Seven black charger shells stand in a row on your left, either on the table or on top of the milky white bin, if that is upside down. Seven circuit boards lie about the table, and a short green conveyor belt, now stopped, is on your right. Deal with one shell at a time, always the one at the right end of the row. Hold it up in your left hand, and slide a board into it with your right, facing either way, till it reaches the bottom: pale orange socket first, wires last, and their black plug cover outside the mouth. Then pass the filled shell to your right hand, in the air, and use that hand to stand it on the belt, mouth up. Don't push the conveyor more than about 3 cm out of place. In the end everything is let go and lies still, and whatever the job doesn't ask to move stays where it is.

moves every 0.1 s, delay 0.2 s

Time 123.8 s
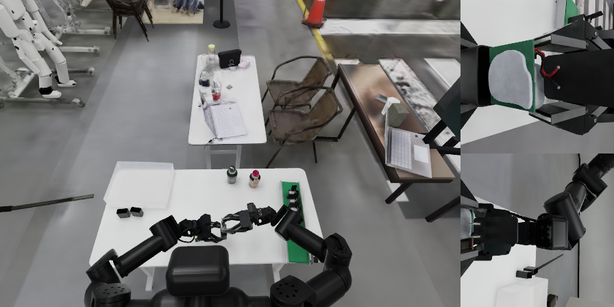C551 R496778359405530487486499599046e595727304 L497802359585552509511500401056e390753295

R500509499
R500509499
R500510499
R499509499
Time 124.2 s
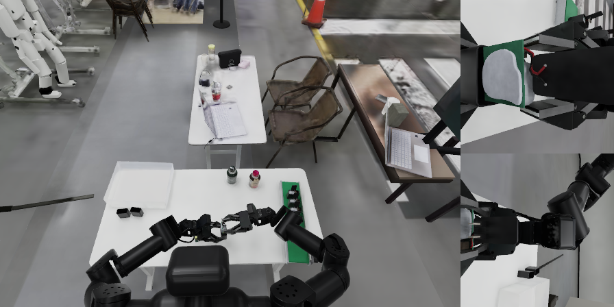C551 R496781360405530487486499599046e594729304 L497802359585552509511500401056e390753295

R499509498
R500509498
R500509499
R500509499
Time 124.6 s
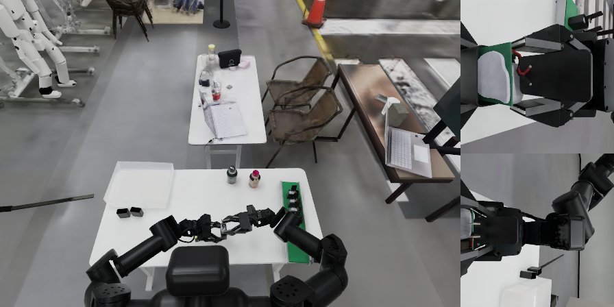C551 R496784360405530487486499599046e592730304 L497802359585552509511500401056e390753295

R499509499
R499507499
R500504499
R500502499
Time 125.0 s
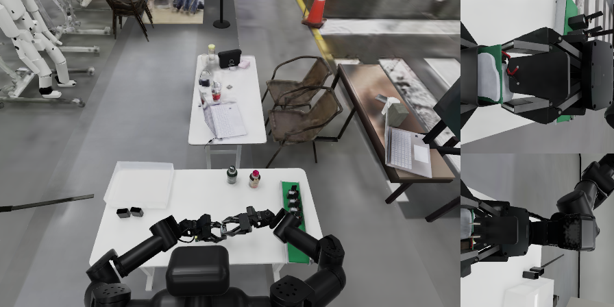C551 R496786360405530487486499599046e591731305 L497802359585552509511500401056e390753295

hold
hold
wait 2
R500500499500500500531
R500500499500500500531
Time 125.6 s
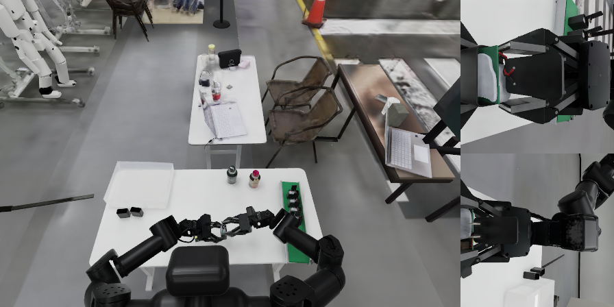C551 R496787359405530487486499599047e591732305 L497802359585552509511500401056e390753295

R500500500500500500527
R501500500500500500510
hold
hold
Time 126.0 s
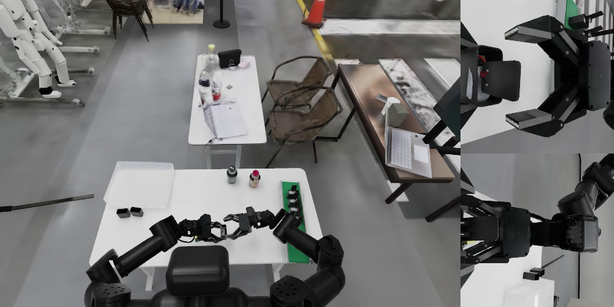C551 R496787359405529487486499599075e591732305 L497802359585552509511500401056e390753295

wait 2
R500501500500501495500
R499501501500501491500
R498499502502500487500
R497501504503500484500
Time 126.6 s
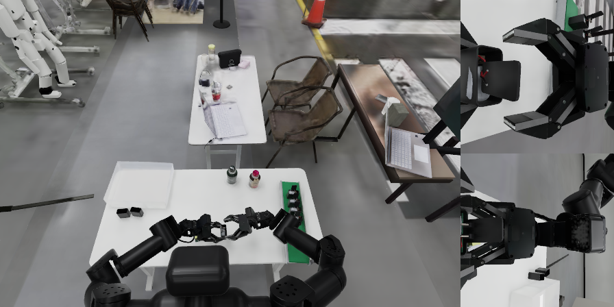C551 R496788359407536488487501599075e592730305 L497802359585552509511500401056e390753295

R497501503503500482500
R496501503502500482500
R497498502502500490500
R497498502502500491500
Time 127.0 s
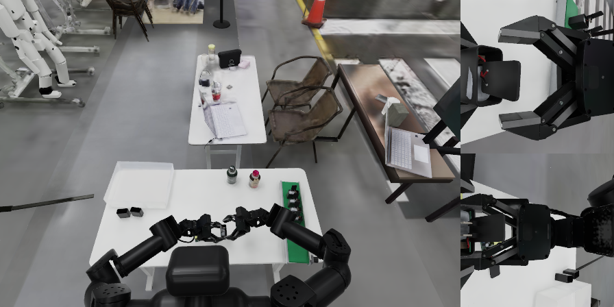C551 R496792359420559490488502599075e594724307 L497802359585552509511500401056e390753295

R499505501502501486500
R496499502502500490500
R494499501502499491500
R497504502502500488500
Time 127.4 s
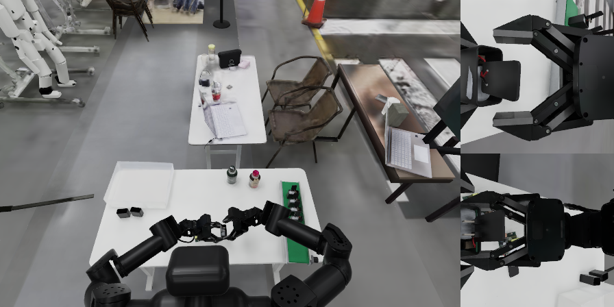C551 R496794359431572492490501599075e593720310 L497802359585552509511500401056e390753295

R494500501502500491500
R495496502501499497500
R498496502
R499498503
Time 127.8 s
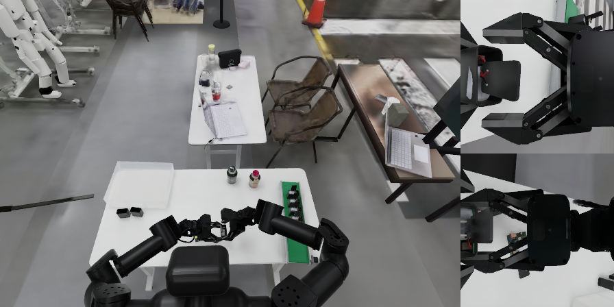C551 R495795359438578493490501599075e592719313 L497802359585552509511500401056e390753295

R499498502
R499498502
R499498501
hold
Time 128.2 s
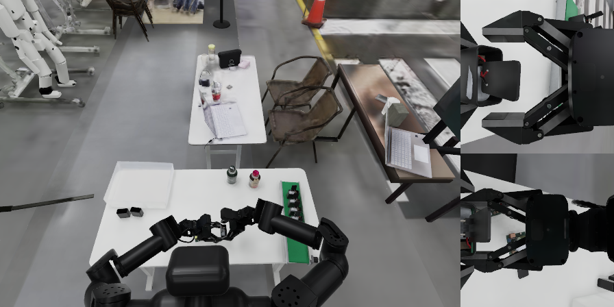C551 R495795359438578493490501599075e592719313 L497802359585552509511500401056e390753295

hold
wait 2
R500500500500500500460
R500500500500500500460
R500500500500500500460
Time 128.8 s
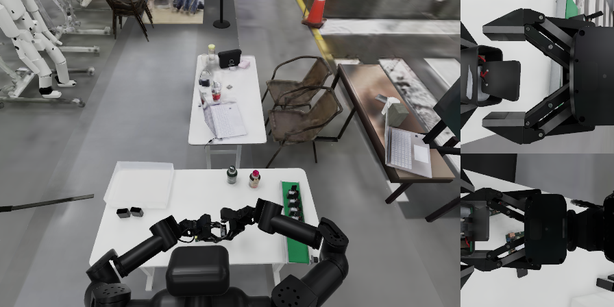C551 R495794360438578493489500599065e592719313 L497802359585552509511500401056e390753295

R500500500500500500460
R500500500500500500460
R500500500500500500460
hold
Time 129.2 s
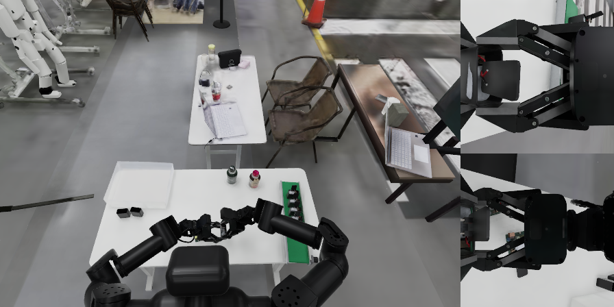C551 R495794360438578493489500599055e592719313 L497802359585552509511500401056e390753295

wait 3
L499500500500500500515
L498499500500500500515
R504500500 L492495500500500500513
R508499501 L486493499500500500505
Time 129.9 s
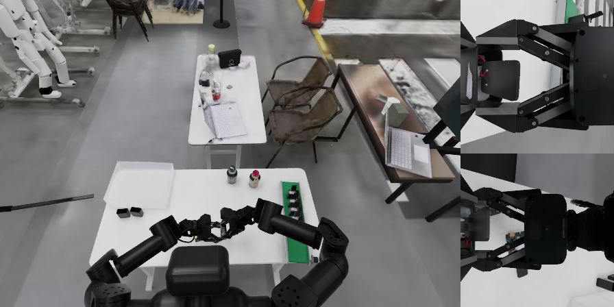C551 R495794360438578493489500599055e592719313 L497802359585551509511500401066e389752295

R518499502500504500490 L477493501500498500500
R525499503500507500490 L471493501499496501500
R531499502500511500490 L467496504499492501500
R533500500500513500490 L467499506500489501500
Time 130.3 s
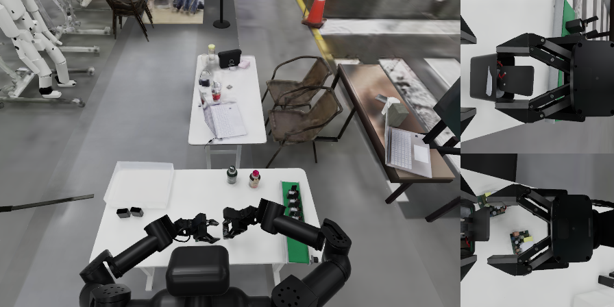C551 R500793361438578496494500600055e595717309 L489798360585551511513500401070e384750292

R535502500500516500490 L466505507499487501500
R535502500499517500490 L466506508499486500500
R535502499499518500490 L465508509499485500500
R535502500500518500490 L466507508499485501500
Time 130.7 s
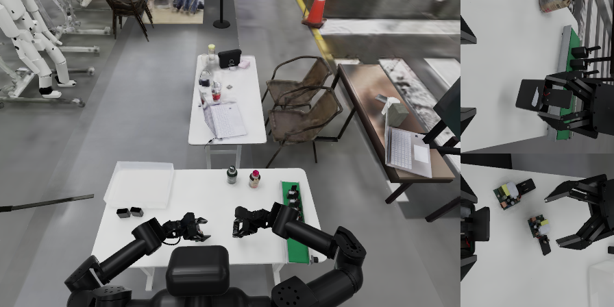C551 R513793362438578510516500599055e602714301 L476797363582551527531500405070e376747285

R536503499499518499490 L466507508499485501500
R536503499499518499490 L466507508499485501500e490498479
R535502500500518500490 L466508508499485500500e492499479
R535502499500518500490 L466507507499485500500
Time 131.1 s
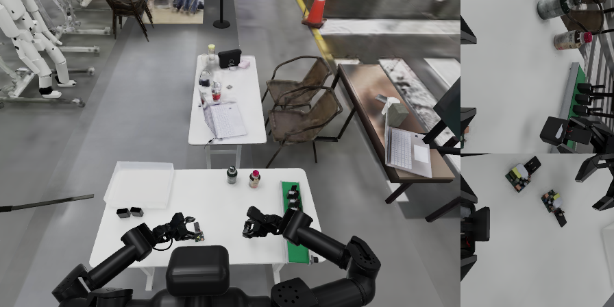C551 R527794364443578526541500591055e608710291 L462799368574551544551501414070e371746277

R536502499499518500490 L465508508499485501500
R535502499499517500490 L466507508499485500500
R536502500500517500490 L466507508499485500500
R536502499500518500490 L466507508499485501500
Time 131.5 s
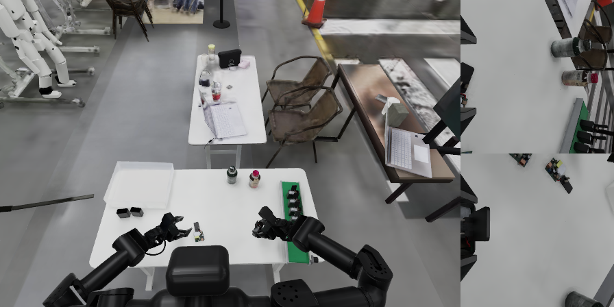C551 R541794365452578539563500578056e611706283 L449800372562551560569500428070e369744271

R536503498499518500490 L466507508499485501500
R535503498499518500490 L467506508499486500500
R536503499499518500490 L466507508499485500500
R537504499499518499490 L465508509499485501500
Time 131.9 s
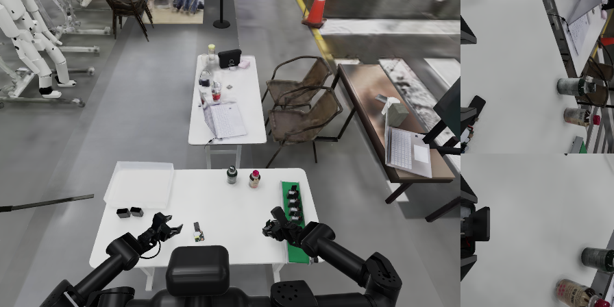C551 R555794366463578551581500559056e613702277 L435802375548551571583500444070e367744266

R538503499499518499490 L466508508499485500500
R537503498499518500490 L466507509500485500500e505507489
R537503499500518500490 L466508508499485500500e506508489
R537504498500518499490 L466508508499485500500
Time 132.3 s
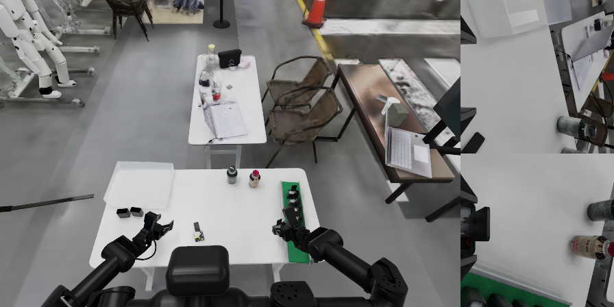C551 R569794367477578558593501536056e614700273 L421803379531551581593500464070e367744263

R537506498499518499490 L466507508499485500500
R536507499499518500490 L467507509499484500500
R522505499500511500490 L480505505499491500500
R519507499499509499490 L483505504499493500500
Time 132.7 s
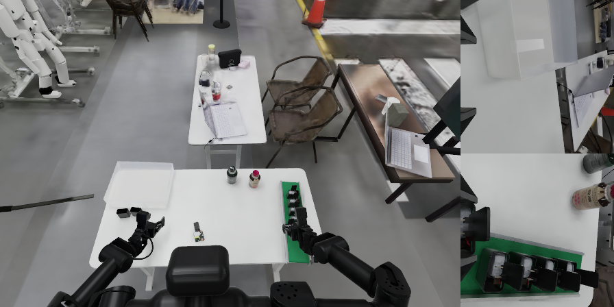C551 R582795369493578563599501510056e614698271 L407805383512551585599500486070e369747261

R522509500499511500490 L479506504499491500500
R521509501500511500490 L479506505499490500500
R512507499499506500490 L488504502499494500500
R504509498 L491503502500496500500
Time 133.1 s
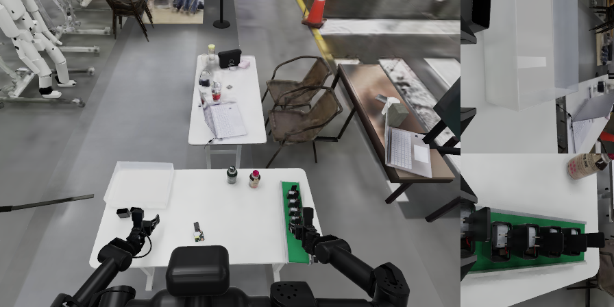C551 R590797370502578563600501496056e614699272 L400806385502551586600500498070e371748260

R503510499 L489503502500495500500
R503511498 L489504502499495500500
R503509498 L491503502499496500500
R502508498 L492503502500497500500
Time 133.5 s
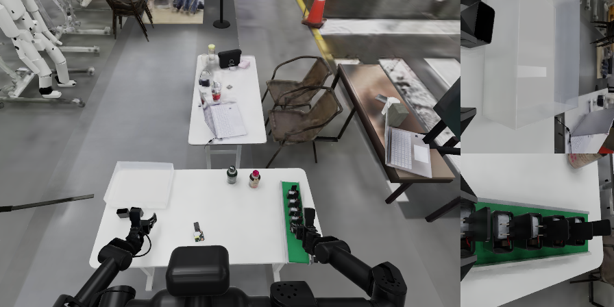C551 R591800370502578563600501495056e614700273 L396807385497551586600500504070e372750260

R502508498 L492503502500497500500
R502508498 L492503502499497500500
R502508498 L493503502499497500500
R502505498 L496503500
